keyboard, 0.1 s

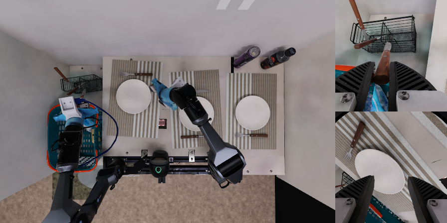R -47 629 90, -43 89 14, 58 39 -72, 55. L -426 626 53, -37 71 60, 93 31 21, 17. Camera 761, 1 100 2, 100 -1 0

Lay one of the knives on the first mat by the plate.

R> a10 r4 s3 i1 q2 j1 L> d13 r5 s2 e2 j2 x17
